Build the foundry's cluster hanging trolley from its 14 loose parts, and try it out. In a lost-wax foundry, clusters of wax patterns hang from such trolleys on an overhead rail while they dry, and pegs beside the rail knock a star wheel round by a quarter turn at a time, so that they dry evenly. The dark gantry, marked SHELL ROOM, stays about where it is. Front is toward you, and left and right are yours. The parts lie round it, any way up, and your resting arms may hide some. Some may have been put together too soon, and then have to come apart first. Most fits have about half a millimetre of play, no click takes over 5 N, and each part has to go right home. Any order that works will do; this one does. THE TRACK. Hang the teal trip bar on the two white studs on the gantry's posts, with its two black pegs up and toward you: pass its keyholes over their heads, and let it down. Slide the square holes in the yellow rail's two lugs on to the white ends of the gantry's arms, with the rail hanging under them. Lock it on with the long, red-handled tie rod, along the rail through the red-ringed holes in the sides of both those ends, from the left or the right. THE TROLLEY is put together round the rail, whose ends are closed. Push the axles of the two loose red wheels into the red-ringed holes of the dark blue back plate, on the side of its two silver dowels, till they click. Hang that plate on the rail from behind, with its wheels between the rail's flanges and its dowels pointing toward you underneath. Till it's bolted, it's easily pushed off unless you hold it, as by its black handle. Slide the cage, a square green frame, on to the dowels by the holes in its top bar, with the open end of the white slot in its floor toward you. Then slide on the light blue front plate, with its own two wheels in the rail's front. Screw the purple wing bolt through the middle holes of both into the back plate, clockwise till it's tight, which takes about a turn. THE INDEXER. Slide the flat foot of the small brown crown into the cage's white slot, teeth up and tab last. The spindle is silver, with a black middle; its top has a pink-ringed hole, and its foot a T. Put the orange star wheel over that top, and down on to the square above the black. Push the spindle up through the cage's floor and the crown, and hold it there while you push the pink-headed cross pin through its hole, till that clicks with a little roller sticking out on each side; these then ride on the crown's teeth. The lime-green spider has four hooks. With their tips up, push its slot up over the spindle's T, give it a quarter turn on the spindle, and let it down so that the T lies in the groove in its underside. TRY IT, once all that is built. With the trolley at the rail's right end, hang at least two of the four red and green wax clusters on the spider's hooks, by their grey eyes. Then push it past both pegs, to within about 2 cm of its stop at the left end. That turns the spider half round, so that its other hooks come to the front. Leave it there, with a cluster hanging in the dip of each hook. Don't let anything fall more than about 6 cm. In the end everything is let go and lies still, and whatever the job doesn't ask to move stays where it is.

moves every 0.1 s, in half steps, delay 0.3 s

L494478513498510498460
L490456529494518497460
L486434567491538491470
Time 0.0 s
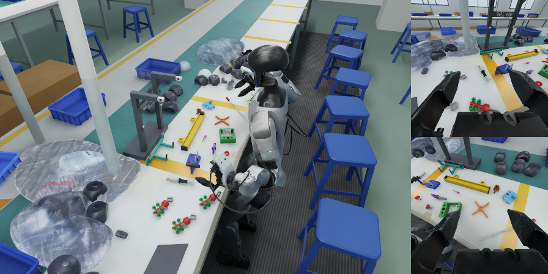C539 R538681563420560490491506599083e603672544 L498682429422525558559496581083e563691426

L489426591490552486490e429428415
L507456616487564476500e428422425
L528490629491568466500
L548542618487564466500
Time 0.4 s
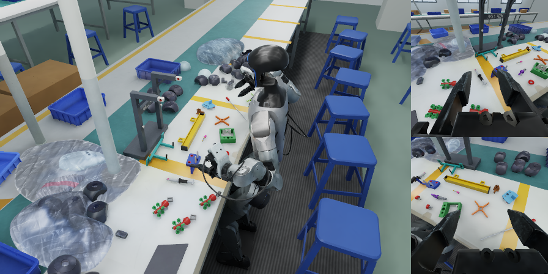C539 R538681563420560490491506599083e603672544 L495672438436532569573501568040e556685417

L560580600478562469500
L560614571473554478500e515486492
L553626554469552491500e518484490
L537630536469544502500
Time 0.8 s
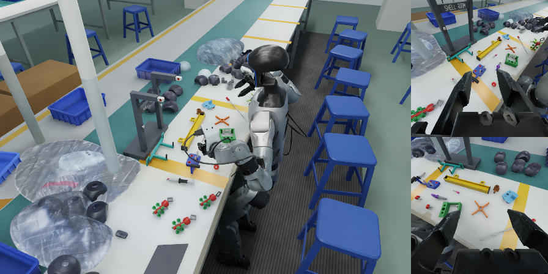C539 R538681563420560490491506599083e603672544 L500673456469546583592491539040e546676409

L527630526470540510500
L516618514474530510500
L511604508478524509500
L506580503485516508500
